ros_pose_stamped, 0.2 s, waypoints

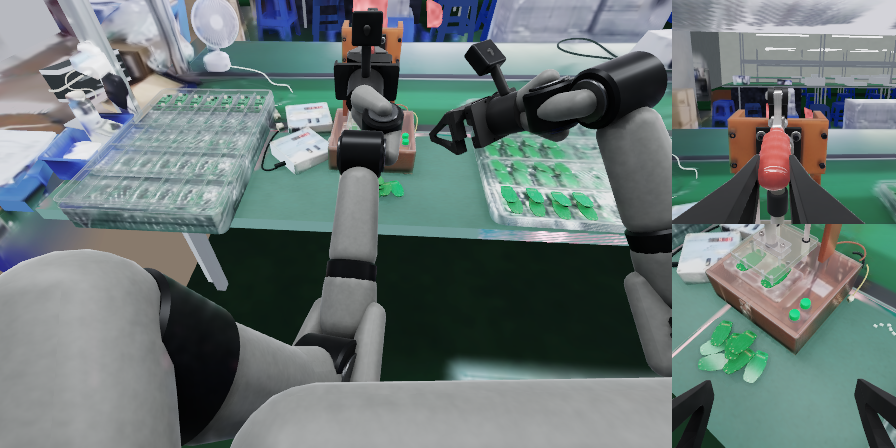R 586 -143 173, 68 44 -59, 55 -84 0, 89. L 682 4 271, 97 -12 22, -12 -99 1, 18. Base. Camera 63 60 483, 69 1 -72, -1 -100 -3
right_pose: {position: {x: 0.5860, y: -0.1426, z: 0.1729}, orientation: {x: -0.854, y: -0.256, z: -0.434, w: 0.130}}
right_gripper: {position: 0.0893}
left_pose: {position: {x: 0.6821, y: 0.0041, z: 0.2708}, orientation: {x: 0.624, y: -0.036, z: 0.779, w: 0.049}}
left_gripper: {position: 0.0180}
base: {forward: 0.0000, left: 0.0000, turn_left: 0.000}

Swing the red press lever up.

right_pose: {position: {x: 0.5860, y: -0.1426, z: 0.1728}, orientation: {x: -0.854, y: -0.255, z: -0.434, w: 0.130}}
left_pose: {position: {x: 0.6801, y: 0.0035, z: 0.2863}, orientation: {x: 0.647, y: -0.037, z: 0.760, w: 0.048}}
left_gripper: {position: 0.0118}
base: {forward: 0.0000, left: -0.0001, turn_left: 0.000}
